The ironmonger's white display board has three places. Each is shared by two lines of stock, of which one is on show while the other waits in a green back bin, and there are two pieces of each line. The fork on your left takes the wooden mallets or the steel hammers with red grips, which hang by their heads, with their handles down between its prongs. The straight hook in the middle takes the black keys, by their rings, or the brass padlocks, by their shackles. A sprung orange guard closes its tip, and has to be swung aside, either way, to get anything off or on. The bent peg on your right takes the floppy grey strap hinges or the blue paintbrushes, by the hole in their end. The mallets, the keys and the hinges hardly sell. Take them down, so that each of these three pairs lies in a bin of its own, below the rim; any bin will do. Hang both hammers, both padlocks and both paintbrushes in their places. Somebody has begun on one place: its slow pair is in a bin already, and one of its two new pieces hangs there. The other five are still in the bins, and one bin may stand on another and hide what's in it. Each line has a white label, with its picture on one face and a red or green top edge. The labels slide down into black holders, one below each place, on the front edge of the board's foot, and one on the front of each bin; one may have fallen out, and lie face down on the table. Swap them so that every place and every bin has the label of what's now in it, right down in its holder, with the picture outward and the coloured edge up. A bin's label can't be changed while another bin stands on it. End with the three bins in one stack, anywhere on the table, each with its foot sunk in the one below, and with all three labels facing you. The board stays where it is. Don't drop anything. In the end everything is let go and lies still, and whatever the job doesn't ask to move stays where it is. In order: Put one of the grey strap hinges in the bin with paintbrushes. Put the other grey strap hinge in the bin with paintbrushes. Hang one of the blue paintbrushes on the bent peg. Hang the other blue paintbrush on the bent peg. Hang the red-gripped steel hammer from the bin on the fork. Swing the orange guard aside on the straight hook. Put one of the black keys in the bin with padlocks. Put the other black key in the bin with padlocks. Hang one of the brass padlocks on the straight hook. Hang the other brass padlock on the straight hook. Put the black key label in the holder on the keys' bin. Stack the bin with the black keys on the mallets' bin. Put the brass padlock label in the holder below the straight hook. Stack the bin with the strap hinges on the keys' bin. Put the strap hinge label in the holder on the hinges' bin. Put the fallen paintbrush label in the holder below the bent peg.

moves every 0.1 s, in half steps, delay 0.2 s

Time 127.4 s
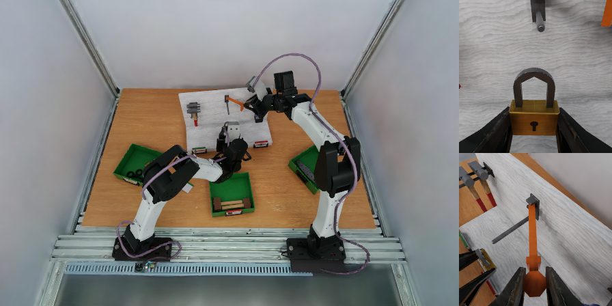C560 R520686412432556546556500583018 L502710401488517598599509511036

L505468504509500491490
L503484500504500495490
L502494499
L500496497
L500496497
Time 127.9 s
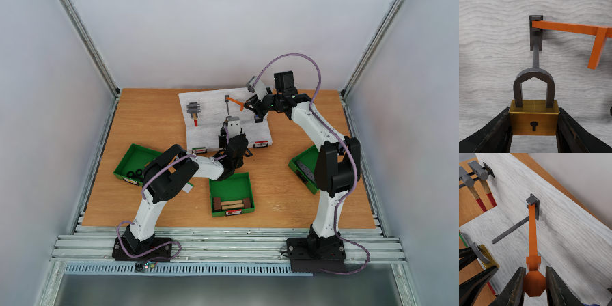C560 R520686412432556546556500583018 L504704403488511599599501512036

hold
hold
hold
hold
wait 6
L502504499
